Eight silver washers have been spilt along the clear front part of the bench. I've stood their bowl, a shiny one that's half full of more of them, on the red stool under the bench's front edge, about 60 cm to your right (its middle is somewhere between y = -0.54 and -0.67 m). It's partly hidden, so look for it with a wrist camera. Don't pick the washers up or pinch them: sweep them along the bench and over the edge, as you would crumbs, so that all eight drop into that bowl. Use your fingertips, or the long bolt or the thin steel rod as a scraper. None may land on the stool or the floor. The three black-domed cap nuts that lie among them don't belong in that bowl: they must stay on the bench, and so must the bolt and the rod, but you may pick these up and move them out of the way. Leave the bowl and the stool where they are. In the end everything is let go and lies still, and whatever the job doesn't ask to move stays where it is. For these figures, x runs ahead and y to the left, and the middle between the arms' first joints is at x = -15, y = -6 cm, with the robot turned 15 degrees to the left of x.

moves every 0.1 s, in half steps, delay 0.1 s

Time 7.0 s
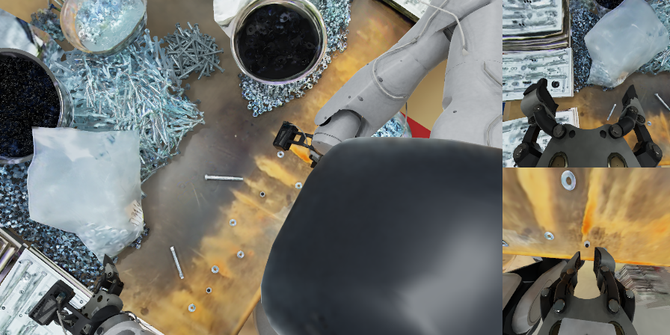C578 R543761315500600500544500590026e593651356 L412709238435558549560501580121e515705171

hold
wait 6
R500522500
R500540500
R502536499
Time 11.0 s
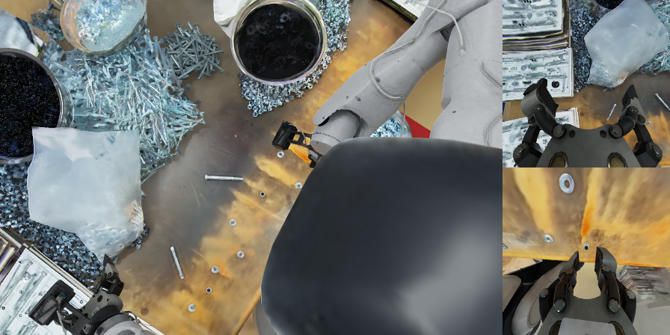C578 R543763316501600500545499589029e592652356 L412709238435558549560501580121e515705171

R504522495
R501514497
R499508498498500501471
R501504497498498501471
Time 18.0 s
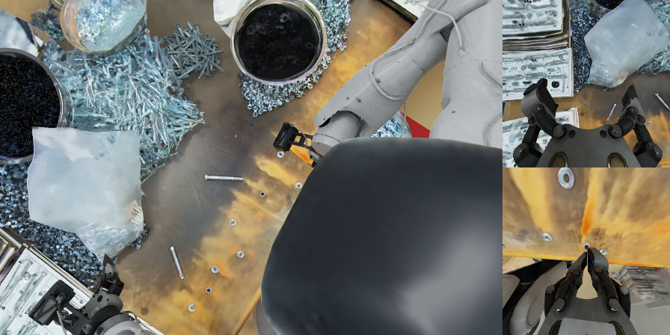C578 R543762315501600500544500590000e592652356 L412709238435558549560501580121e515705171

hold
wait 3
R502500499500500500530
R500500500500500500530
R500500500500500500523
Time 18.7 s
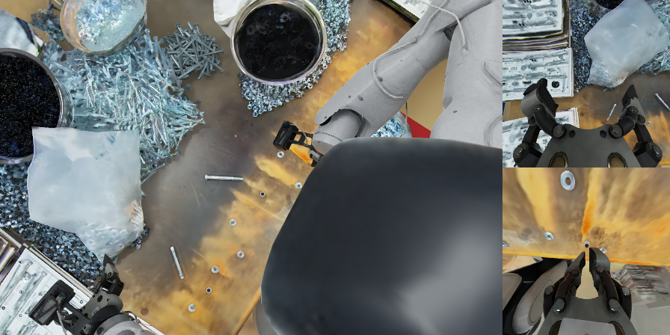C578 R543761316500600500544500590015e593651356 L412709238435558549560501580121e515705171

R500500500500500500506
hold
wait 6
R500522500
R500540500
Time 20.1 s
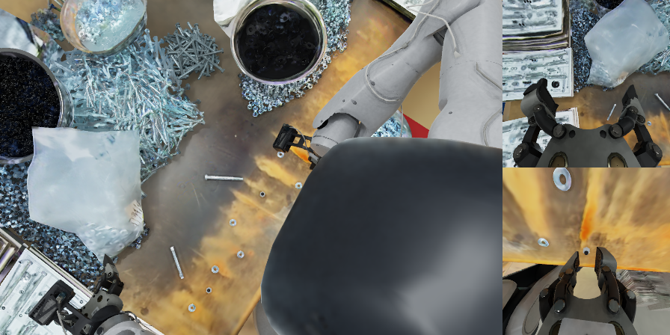C578 R543767316500600500545500590029e590654356 L412709238435558549560501580121e515705171

R501504497500498500471
R499502498500500500483
hold
hold
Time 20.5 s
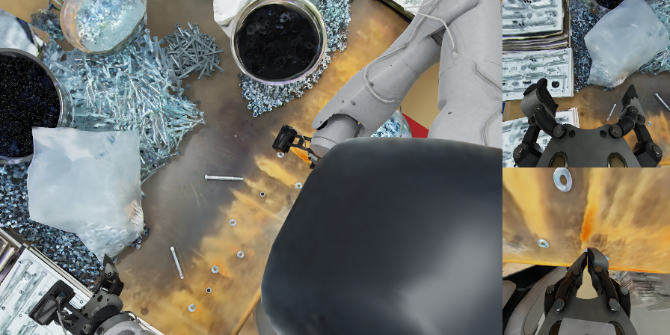C578 R543767316500600500544500590000e590654356 L412709238435558549560501580121e515705171

hold
R500472500
R500444500
R496456500
R497484502
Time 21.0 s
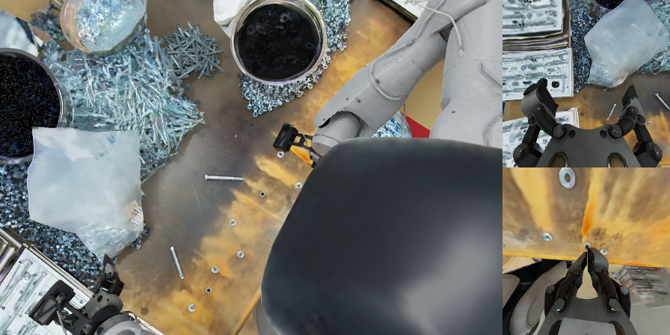C578 R543762315501600500544500590000e592652356 L412709238435558549560501580121e515705171

hold
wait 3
R500500500500500500530
R500500500500500500530
R500500500500500500523
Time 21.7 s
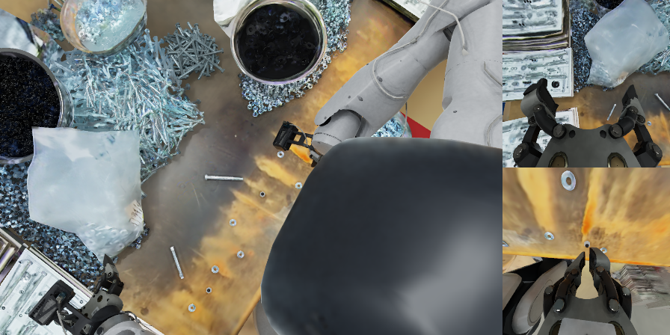C578 R543761315500600500544500590015e593651356 L412709238435558549560501580121e515705171

R500500500500500500506
hold
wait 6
R503526498
R508546497
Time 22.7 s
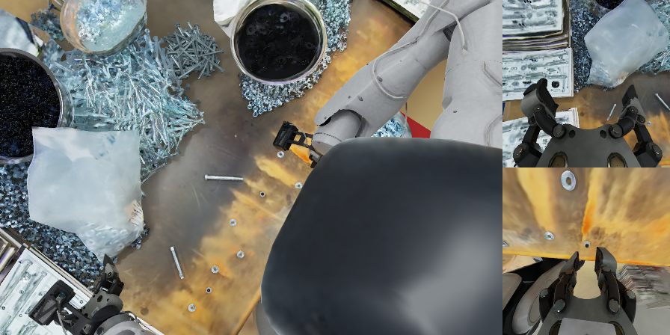C578 R543761316500600500544500590029e593652356 L412709238435558549560501580121e515705171

R511548495
R507532496
R502522496
R499510498500500500471
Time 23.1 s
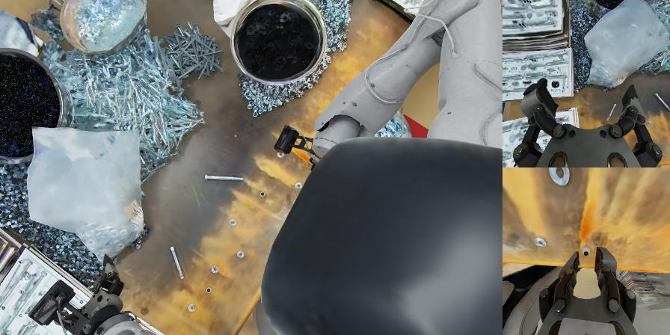C578 R544769315500600500544500590029e590655355 L412709238435558549560501580121e515705171

R499504498499500498471
R499502498500500500482
R498502501500500500491
R498502501500500500491
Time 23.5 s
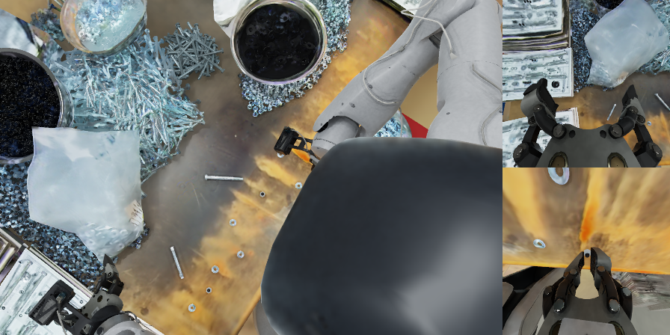C578 R544769315501600500544500590010e589655355 L412709238435558549560501580121e515705171

R498502501500500500491
R498472501
R500444500
R497458499
R497486502
hold
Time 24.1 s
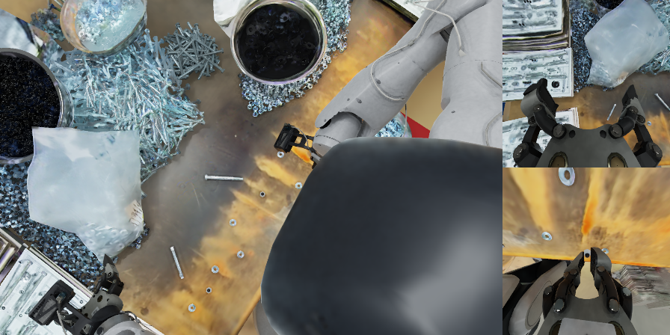C578 R544763315501600500544500590010e592652356 L412709238435558549560501580121e515705171

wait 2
R475502506
R447504514500504500491
R425504519
R425506519501504502491
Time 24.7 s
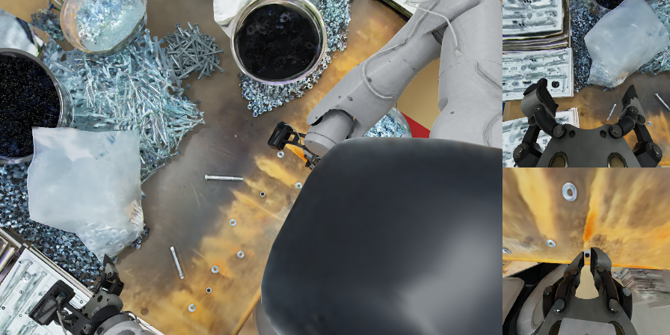C578 R539763316502600500546500589010e588653356 L412709238435558549560501580121e515705171

R426506518
R426504518501504502491
R425502516501504502491
R423500517501504502491
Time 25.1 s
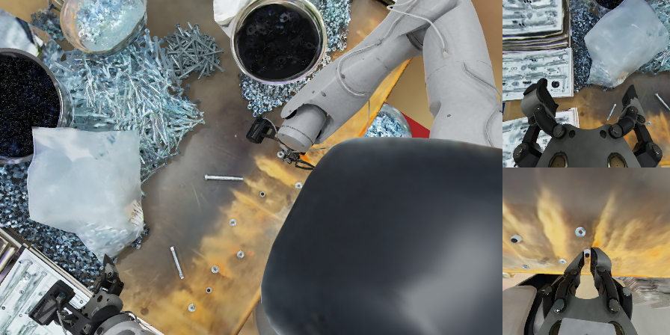C578 R525764320501600500549499587010e578656356 L412709238435558549560501580121e515705171

R423500517501504502491
R423498517499504503491
R425498516498504501491
R426498518500506500491
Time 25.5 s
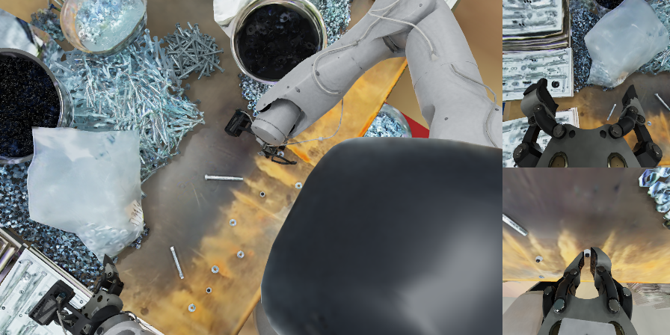C578 R511765324501600500552500586010e568658355 L412709238435558549560501580121e515705171

R425500516
R427502515501504502491
R453502508
R463510504
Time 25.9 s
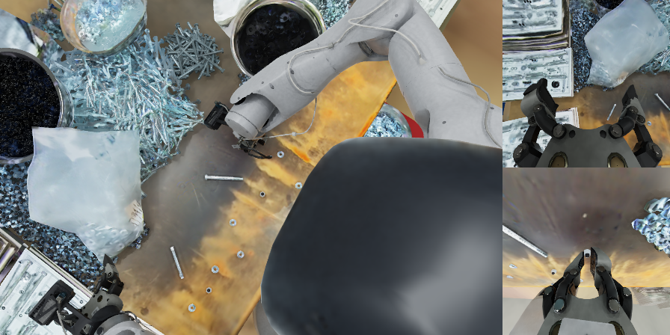C578 R498765327501600500555499584010e558659353 L412709238435558549560501580121e515705171

R465518505498504501491
R472516504
R488516500
R496518498
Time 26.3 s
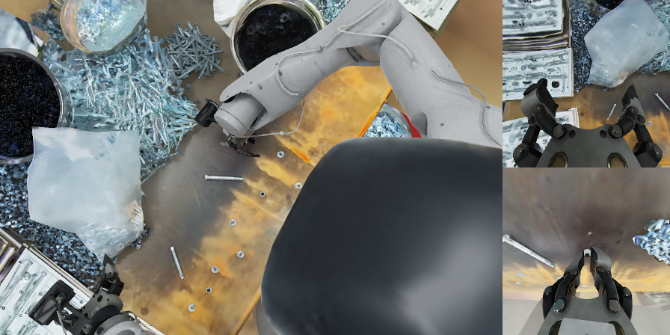C578 R492767329500600500556500583010e554661351 L412709238435558549560501580121e515705171

R500512496500500500521
R500504496500500500521
R498500497500500500517
hold
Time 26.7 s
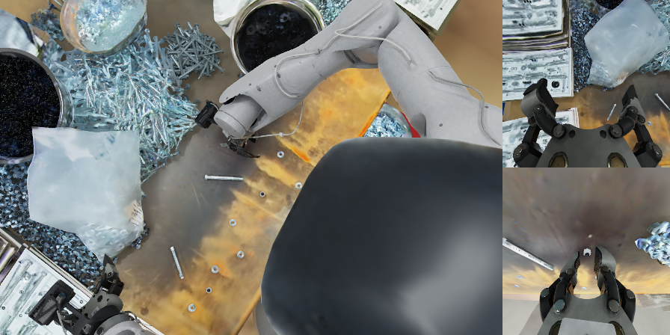C578 R492769329501600500556500583028e554662351 L412709238435558549560501580121e515705171

hold
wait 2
R500478500
R500454500
R497462502
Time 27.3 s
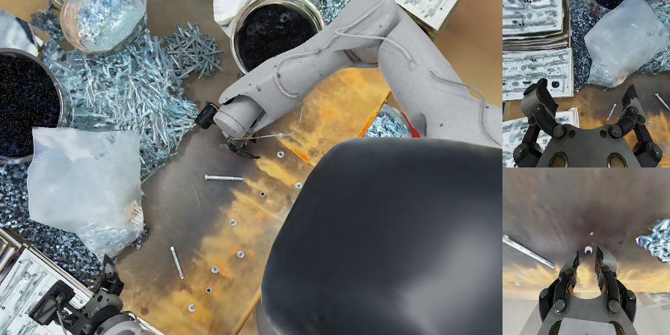C578 R492767328501600500556500583030e554661351 L412709238435558549560501580121e515705171

R498484504
hold
hold
hold
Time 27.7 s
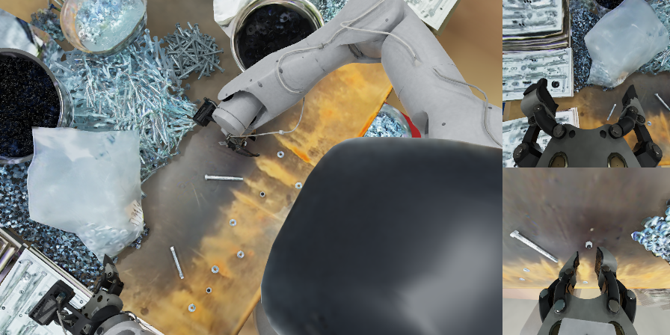C578 R492763328500600500556500583030e555659352 L412709238435558549560501580121e515705171

hold
R512500474500504500500
R522500444500508500500
R524502436497508499500
R524502436497508499500
R524502433500510500500
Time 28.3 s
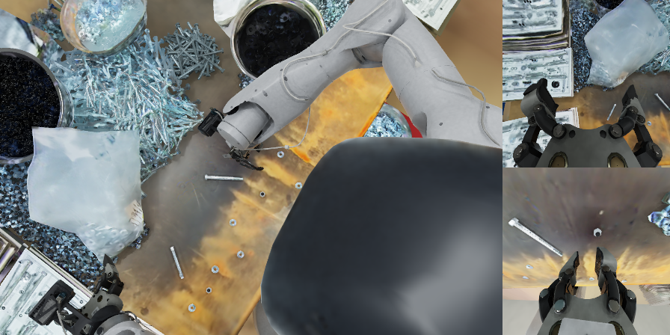C578 R496763319501600500562500579030e555661352 L412709238435558549560501580121e515705171

R522500441500506500500
R520496445503504501500
R521498442500506500500e462480488
R521498442500504500500
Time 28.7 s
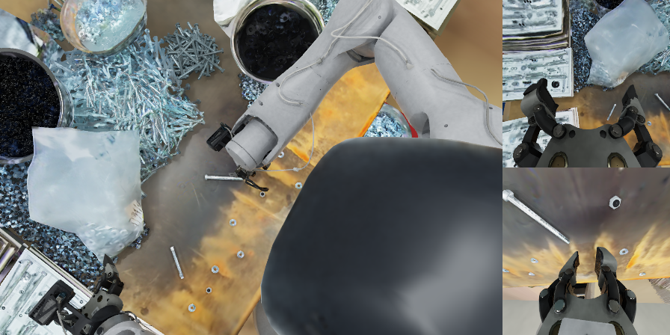C578 R501764307501600499568500574030e550656351 L412709238435558549560501580121e515705171

R509498469
R509500469500502500500e480496491
R509500469e475494490
R509500469500502500500
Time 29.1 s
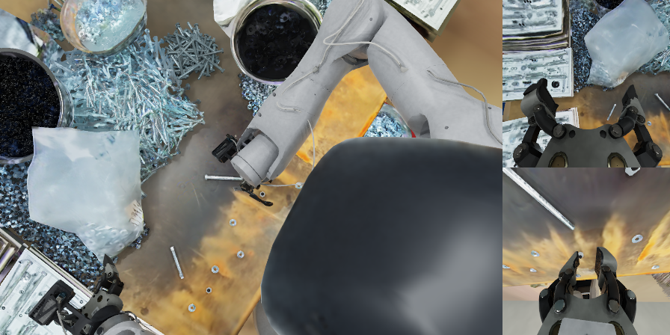C578 R503763300501600500570500572030e546656349 L412709238435558549560501580121e515705171

R506500475
R508500479e480490491
R506500480500502500500e472480489
R501500487
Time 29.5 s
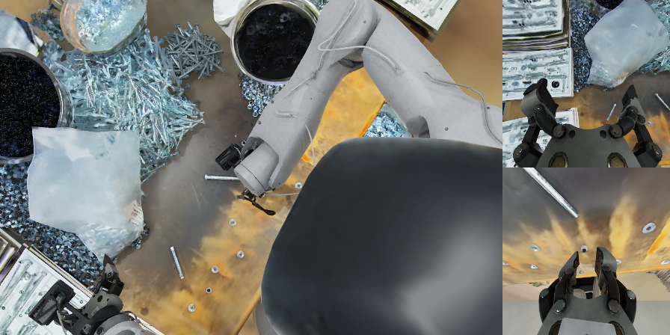C578 R505763295501600499571500570030e543655348 L412709238435558549560501580121e515705171

R501500487
R505500485498502501500
R505500485e471474487
R501500490e471472487
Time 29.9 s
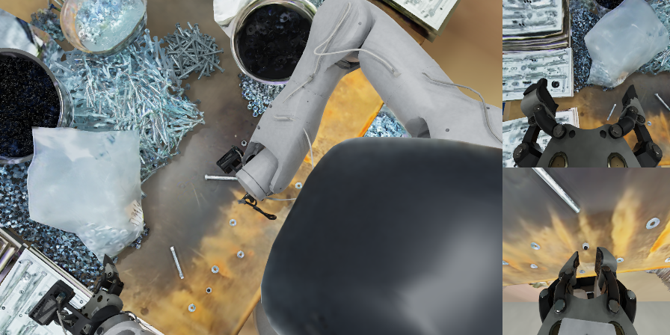C578 R506764293501600499572500569030e541654347 L412709238435558549560501580121e515705171

R496498505
R497498502
hold
hold
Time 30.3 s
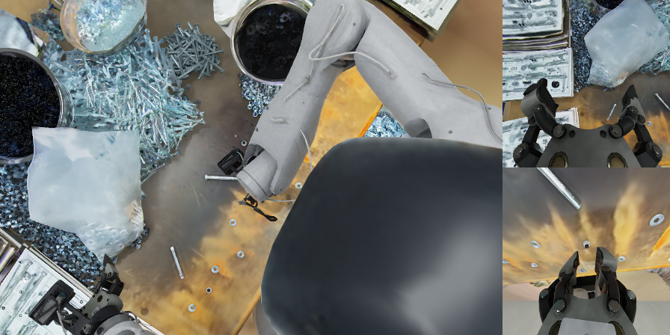C578 R506763292501600499572500569030e537651345 L412709238435558549560501580121e515705171

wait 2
R500520500
R500538500
R503532501e474498481
R504520500e469486481
R498514504
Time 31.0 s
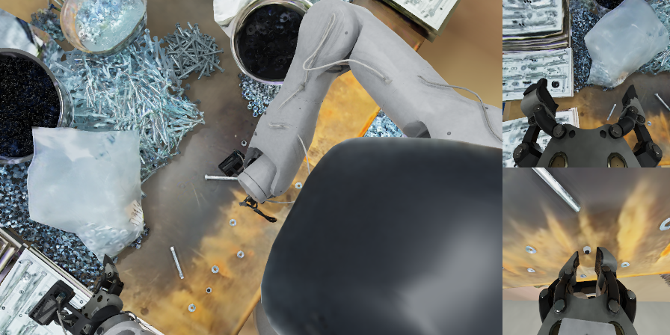C578 R506768292500600499572501569030e535652344 L412709238435558549560501580121e515705171

R499510503502500499470
R501504502502500499470
R502502499500500500482
R500502500500500500489
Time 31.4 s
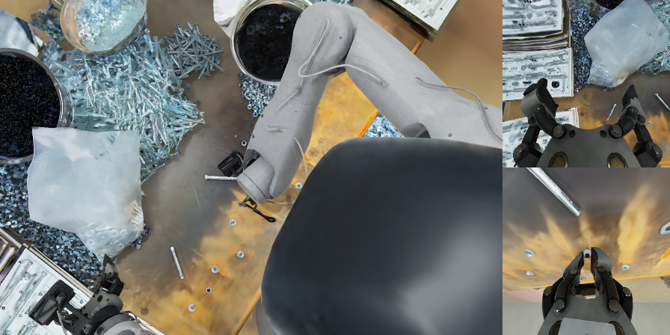C578 R506770292500600500572500569012e533651342 L412709238435558549560501580121e515705171

R502502499500500500489
R503502501499500498489
R503474501
R501444502
R494456501e496458505
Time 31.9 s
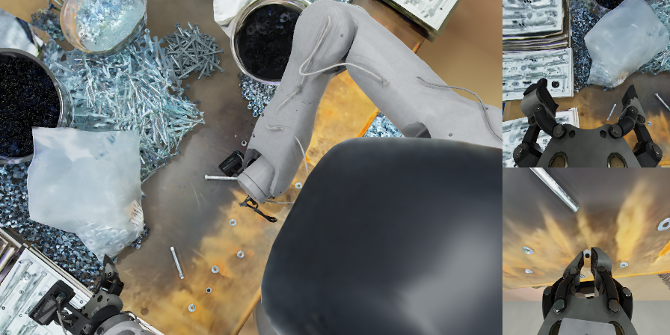C578 R507767292502600499572499569012e533650343 L412709238435558549560501580121e515705171

R491482501e491474496
R499496503
R500498500
hold
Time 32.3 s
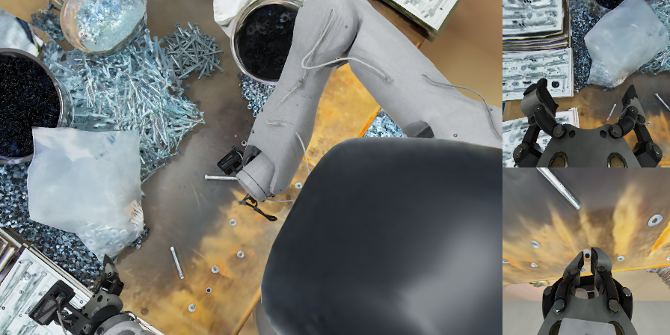C578 R506763292501600500572499569012e532645343 L412709238435558549560501580121e515705171

hold
R474502519501504502490
R453508539500506500490
R448508545501506502490
R449506546501508502490e483482487
